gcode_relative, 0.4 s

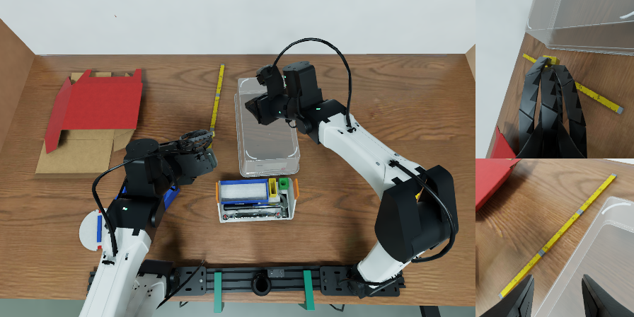R 446 21 182, 49 64 -60, 60 -74 -30, 36. L 308 179 203, 77 -33 -54, -63 -32 -70, 9. Camera 32 53 820, 37 2 -93, 0 -100 -2

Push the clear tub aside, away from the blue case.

T1 G91 G1 X3.2 Y35.4 Z-14.7 A-24.3 B-5.1 C10.5 S40.6
T2 G91 G1 X-43.0 Y49.3 Z-13.0 A11.8 B2.4 C20.8 S0.0
